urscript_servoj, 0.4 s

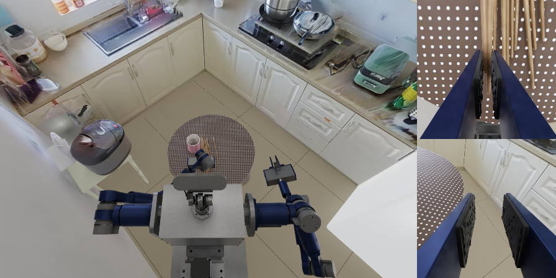R joints -139 69 119 -145 34 34 -14, 383 -392 171, 92 2 -39, 13 -96 25, 24. L joints -99 -124 142 -80 21 108 -52, 371 31 65, 14 0 -99, 2 -100 0, 6. Camera -181 -37 1381, 50 2 -86, 0 -100 -2
servoj([-2.4178, 1.1998, 2.0755, -2.5222, 0.5964, 0.5969, -0.2471]) # right
rq_move(183) # right
servoj([-1.7216, -2.1718, 2.4734, -1.3947, 0.3681, 1.8788, -0.9019]) # left
rq_move(237) # left

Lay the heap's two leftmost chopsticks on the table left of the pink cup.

rq_move(184) # right
servoj([-1.6613, -2.0870, 2.6353, -1.7268, 0.5027, 2.0377, -0.8854]) # left
rq_move(255) # left
